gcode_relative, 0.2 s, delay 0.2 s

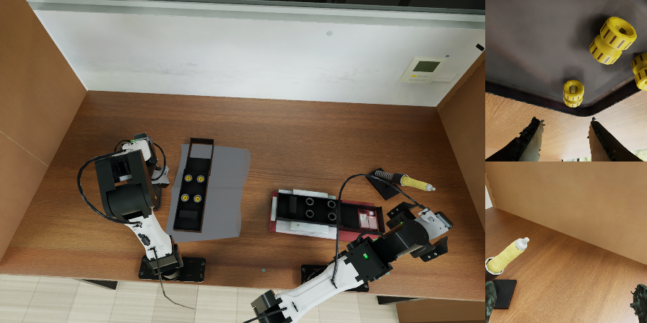R 114 -443 247, 49 -85 -21, -86 -50 1, 93. L 231 416 48, -24 40 -88, -82 -57 -3, 34. Camera -145 38 925, 52 1 -85, 5 -100 2

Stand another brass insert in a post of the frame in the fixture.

T1 G91 G1 X0.0 Y0.0 Z0.0 A0.0 B0.0 C0.0 S94.0
T2 G91 G1 X-0.8 Y-1.2 Z-7.9 A-0.6 B0.9 C0.0 S33.9
